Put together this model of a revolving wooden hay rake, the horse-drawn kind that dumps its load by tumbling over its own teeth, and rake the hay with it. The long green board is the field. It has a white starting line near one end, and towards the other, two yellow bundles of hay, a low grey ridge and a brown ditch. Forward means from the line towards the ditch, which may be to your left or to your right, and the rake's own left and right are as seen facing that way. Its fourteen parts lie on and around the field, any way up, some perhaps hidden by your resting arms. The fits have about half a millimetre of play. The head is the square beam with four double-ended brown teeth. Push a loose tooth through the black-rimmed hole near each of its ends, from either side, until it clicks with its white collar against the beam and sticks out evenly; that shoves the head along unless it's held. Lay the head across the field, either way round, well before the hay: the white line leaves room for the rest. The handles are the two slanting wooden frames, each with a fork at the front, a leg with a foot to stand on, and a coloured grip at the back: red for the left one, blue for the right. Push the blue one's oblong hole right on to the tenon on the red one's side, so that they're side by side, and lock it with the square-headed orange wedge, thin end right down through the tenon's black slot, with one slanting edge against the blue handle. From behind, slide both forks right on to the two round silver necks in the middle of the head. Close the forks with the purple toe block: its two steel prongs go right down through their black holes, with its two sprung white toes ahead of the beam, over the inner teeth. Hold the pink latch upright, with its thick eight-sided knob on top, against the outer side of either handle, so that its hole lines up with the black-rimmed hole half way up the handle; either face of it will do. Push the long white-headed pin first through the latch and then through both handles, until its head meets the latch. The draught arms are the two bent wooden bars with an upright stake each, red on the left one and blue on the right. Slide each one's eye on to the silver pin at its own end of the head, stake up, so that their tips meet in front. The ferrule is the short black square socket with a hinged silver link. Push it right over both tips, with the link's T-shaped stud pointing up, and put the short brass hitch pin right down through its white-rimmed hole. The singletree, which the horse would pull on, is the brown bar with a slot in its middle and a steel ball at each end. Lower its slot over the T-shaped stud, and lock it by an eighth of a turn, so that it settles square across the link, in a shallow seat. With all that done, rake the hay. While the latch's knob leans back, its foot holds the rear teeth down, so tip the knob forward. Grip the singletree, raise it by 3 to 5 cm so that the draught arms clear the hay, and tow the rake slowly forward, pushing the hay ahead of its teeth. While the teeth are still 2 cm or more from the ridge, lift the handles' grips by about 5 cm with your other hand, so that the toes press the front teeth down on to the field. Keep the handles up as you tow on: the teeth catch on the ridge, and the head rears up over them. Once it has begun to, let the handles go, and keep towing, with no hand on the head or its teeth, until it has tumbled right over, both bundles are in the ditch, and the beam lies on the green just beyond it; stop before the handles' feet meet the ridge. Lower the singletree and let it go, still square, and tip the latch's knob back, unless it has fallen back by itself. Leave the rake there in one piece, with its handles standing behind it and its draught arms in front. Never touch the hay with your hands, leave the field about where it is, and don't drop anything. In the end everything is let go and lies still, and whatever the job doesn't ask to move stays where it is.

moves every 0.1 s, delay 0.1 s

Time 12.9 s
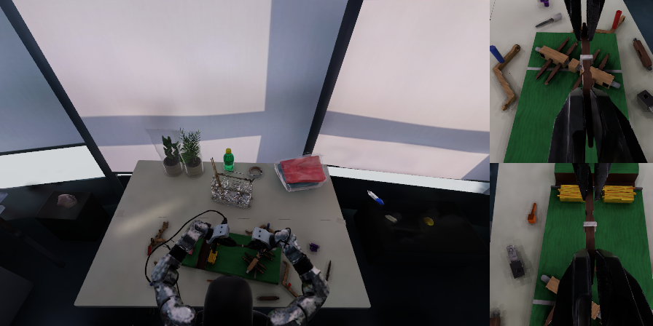C547 R509732349423562511513499599006e564710306 L497732351586550489488500401006e436713315

hold
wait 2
L501499500500500500514
L501499500500500500514
L501499500500500500511
hold
